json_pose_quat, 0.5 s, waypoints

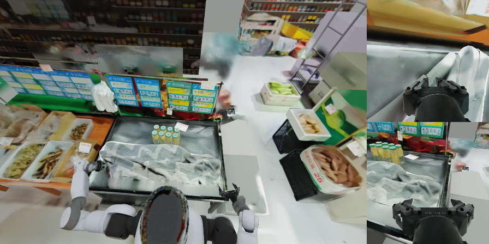R 304 -340 196, 80 21 -56, 26 -97 2, 102. L 443 689 26, 43 2 -90, 90 5 44, 20. Camera -54 -49 1323, 63 4 -77, 7 -100 1
{"right": {"position": [0.304, -0.340, 0.196], "rotation": [0.054, -0.876, -0.120, -0.463], "gripper": 0.102}, "left": {"position": [0.443, 0.689, 0.026], "rotation": [0.154, 0.671, 0.707, 0.162], "gripper": 0.020}}

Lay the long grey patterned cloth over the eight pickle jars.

{"left": {"position": [0.437, 0.689, 0.033], "rotation": [0.190, 0.662, 0.697, 0.201], "gripper": 0.000}}
